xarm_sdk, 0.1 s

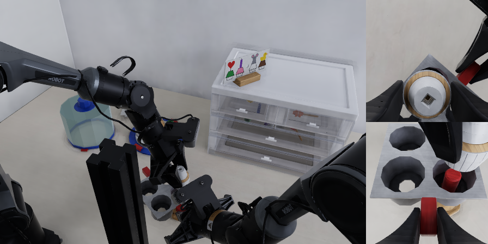R 177 10 75, 40 67 -63, 86 -50 1, 15. L 232 44 131, 7 -40 -91, -99 -17 0, 44. Camera -199 -140 657, 72 30 -62, 38 -93 0
right.set_servo_cartesian([176.7, 10.1, 75.5, 179.4, -51.1, 60.2])
right.set_gripper_position(129)
left.set_servo_cartesian([231.9, 44.5, 131.1, 179.9, -24.0, -80.5])
left.set_gripper_position(379)

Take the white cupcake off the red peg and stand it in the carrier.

right.set_servo_cartesian([176.7, 10.2, 75.7, 179.4, -51.2, 60.2])
right.set_gripper_position(0)
left.set_servo_cartesian([256.3, 58.9, 139.1, 179.9, -24.0, -67.1])
left.set_gripper_position(372)
